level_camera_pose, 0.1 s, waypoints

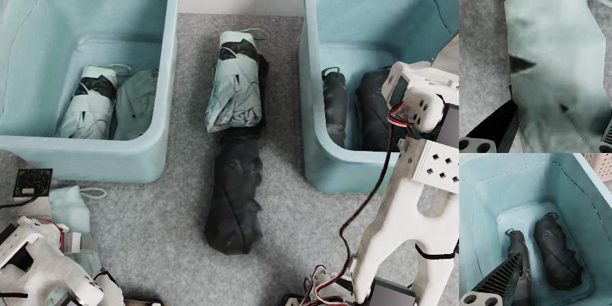R 202 337 228, 23 67 70, 93 6 -36, 84. L -231 534 91, -20 97 14, 98 19 10, 64. Camera 563, 1 92 40, 100 -1 0
R551584307523567570593506464084 L442634273480597514598519510064

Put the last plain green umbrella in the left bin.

L442625267480597514598519510040
